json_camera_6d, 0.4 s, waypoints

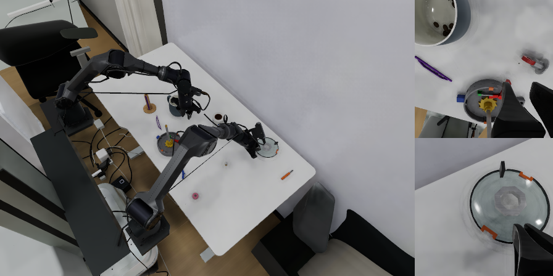R 236 48 1220, 62 34 70, 17 82 -55, 5. L -96 -106 1226, -1 58 82, 88 39 -27, 26. Camera 1095, 0 -55 -84
{"right": {"position": [0.236, 0.048, 1.220], "rotation": [0.762, -0.461, -0.454, 0.169, 0.819, -0.549], "gripper": 0.005}, "left": {"position": [-0.096, -0.106, 1.226], "rotation": [0.469, -0.720, 0.511, 0.883, 0.386, -0.266], "gripper": 0.026}}

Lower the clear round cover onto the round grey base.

{"right": {"position": [0.182, -0.059, 1.208], "rotation": [0.584, -0.748, -0.315, 0.596, 0.659, -0.459], "gripper": 0.000}, "left": {"position": [-0.111, -0.214, 1.198], "rotation": [-0.013, -0.904, 0.427, 0.981, -0.094, -0.170], "gripper": 0.027}}
